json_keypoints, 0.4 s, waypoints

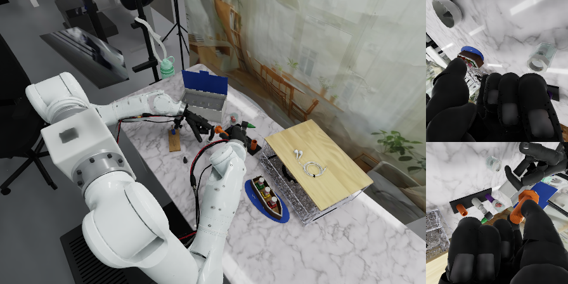R 431 -6 257, 2 96 -27, -92 12 37, 14, tips 7 -129 190, 20 -144 183, 11 -119 114, 15 -111 103, 21 -115 96. L 397 90 144, -32 -80 -51, 92 -13 -37, 37, tips -33 132 202, -25 169 202, -11 118 119, -7 114 105, 2 117 92. Camera 42 -428 964, 37 47 -80, 79 -61 0
{"right": {"points": [429.3, -121.8, 289.6, 447.0, -8.5, 250.5, 415.9, -4.4, 262.9], "thumb": [7.3, -129.4, 190.3], "index": [19.7, -144.1, 183.0], "middle": [10.6, -119.1, 113.6], "ring": [14.9, -110.9, 103.0], "little": [20.8, -114.6, 96.1]}, "left": {"points": [435.5, 185.7, 205.3, 423.2, 86.3, 133.4, 371.1, 93.8, 154.2], "thumb": [-33.1, 132.3, 202.2], "index": [-24.6, 169.2, 201.9], "middle": [-11.2, 118.0, 118.9], "ring": [-7.2, 114.4, 105.2], "little": [2.0, 117.2, 92.1]}}

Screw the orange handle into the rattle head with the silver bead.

{"right": {"points": [456.8, -117.4, 359.5, 454.2, -25.2, 282.2, 434.7, -24.2, 286.6], "ring": [14.7, -111.0, 102.8], "little": [20.7, -114.7, 96.1]}, "left": {"points": [503.3, 231.9, 139.1, 488.7, 134.5, 64.4, 434.1, 156.7, 69.6], "thumb": [-33.0, 132.3, 202.2], "index": [-24.5, 169.1, 201.8], "little": [1.9, 117.3, 92.0]}}
